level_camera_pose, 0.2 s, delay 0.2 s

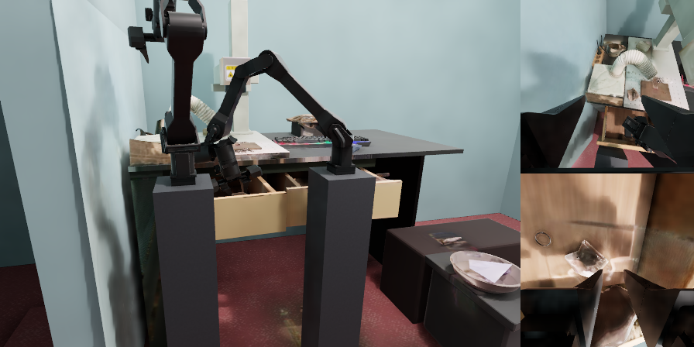R -69 361 980, 25 97 6, 92 -26 29, 30. L -290 -75 996, -27 73 63, 92 0 39, 85. Camera 237, 0 27 96, 100 0 0
R483590495525597506592474529030 L428481499473573563592500539085

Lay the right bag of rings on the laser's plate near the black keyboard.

R477586491508600502587492548086 L428481499473573563592500539086
